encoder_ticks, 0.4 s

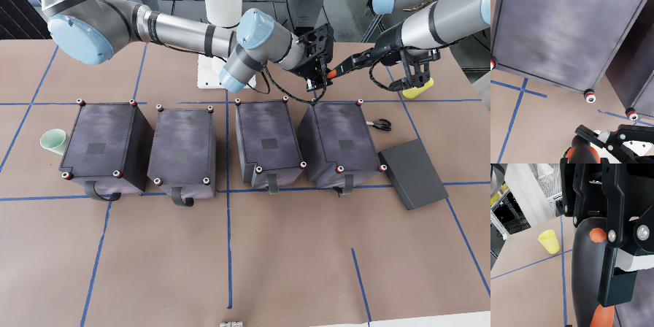R joints 21 -24 64 -28 117 24, 323 314 249, -12 82 -55, 93 -10 -35, 32. L joints -59 -108 -124 -47 -157 -46, 354 332 306, -44 -28 -85, 38 -92 11, 33. Camera 807 9 705, -40 7 -91, 6 100 5
2285,1771,2773,1731,3380,2318,32,1379,819,641,1512,261,1522,33

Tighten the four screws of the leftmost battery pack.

2322,1721,2873,1672,3386,2409,56,1365,846,601,1485,307,1425,10
